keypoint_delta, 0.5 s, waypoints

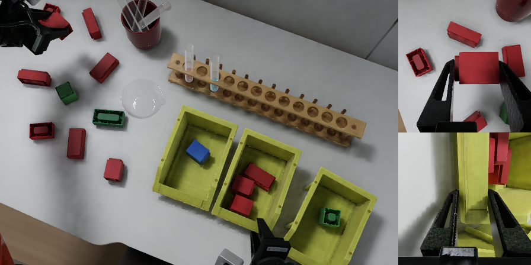R 111 893 66, -14 59 79, 25 -76 61, 27. L -282 807 459, 48 72 50, 71 1 -70, 42. Camera 937, 0 96 28, 100 0 0

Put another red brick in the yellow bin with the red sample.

R500500500503490508497510492 L600478376509505430561508437
